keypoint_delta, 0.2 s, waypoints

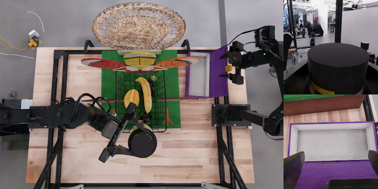R 373 722 227, -51 86 4, 8 0 100, 78. L 2 480 -77, 88 -3 -48, -48 -1 -88, 61. Camera 920, 1 99 13, 100 -1 0

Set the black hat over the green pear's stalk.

R500500500500500496501500505 L503503504520498535481498463
